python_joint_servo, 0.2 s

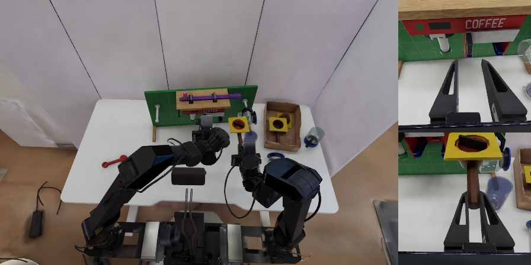R joints 38 105 -7 -81 -31 10, 322 -188 182, 96 9 -25, 9 -100 0, 16. L joints -59 130 -94 -2 57 -31, 390 -41 222, 94 5 -34, 6 -100 0, 31. Camera -170 -31 992, 57 2 -82, 3 -100 0
right.servo_j([0.667, 1.828, -0.119, -1.412, -0.541, 0.174])
right.gripper.move(0.016)
left.servo_j([-1.024, 2.267, -1.634, -0.031, 0.999, -0.538])
left.gripper.move(0.031)

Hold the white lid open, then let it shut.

right.servo_j([0.667, 1.828, -0.119, -1.411, -0.541, 0.174])
right.gripper.move(0.000)
left.servo_j([-1.032, 2.315, -1.742, 0.078, 1.042, -0.589])
left.gripper.move(0.030)
